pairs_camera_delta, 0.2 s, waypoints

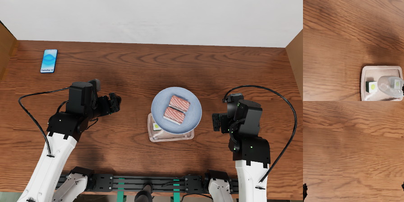R 304 52 712, 28 -28 92, 94 -11 -32, 94. L -167 4 739, 30 -23 93, 91 -23 -35, 95. Camera 919, 1 -40 -92

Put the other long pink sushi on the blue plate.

R: position x=+14 y=+4 z=+11 rotation rx=+6.2 ry=-4.0 rz=+12.1 grip=+1 | L: position x=+0 y=+0 z=+0 rotation rx=-0.1 ry=+0.1 rz=+0.0 grip=+1
